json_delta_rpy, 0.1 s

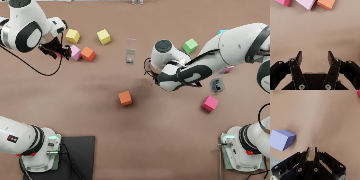R 338 -94 44, 0 0 -100, -94 -34 0, 26. L 380 391 241, 0 0 -100, -12 -99 0, 63. Camera -95 17 1036, 35 1 -94, 0 -100 -1

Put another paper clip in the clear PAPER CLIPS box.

{"right": {"position": {"x": 0.7, "y": -1.3, "z": -2.5}}, "left": {"grip": 0.70}}
